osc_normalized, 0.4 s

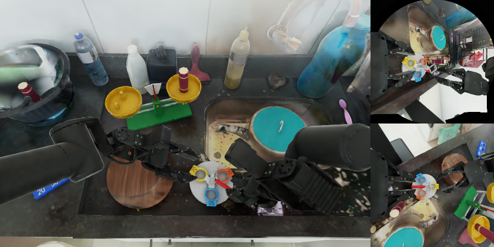R 297 26 79, 21 31 -93, 83 -56 0, 26. L 358 132 45, -10 -81 -57, -99 12 1, 57. Camera 140 162 691, 50 -1 -87, -1 -100 0

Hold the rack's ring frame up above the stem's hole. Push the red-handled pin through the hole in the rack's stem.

[0.016, 0.015, -0.202, 0.000, 0.000, 0.000, 0.53, -0.020, -0.100, -0.178, 0.008, -0.006, 0.017, -0.06]
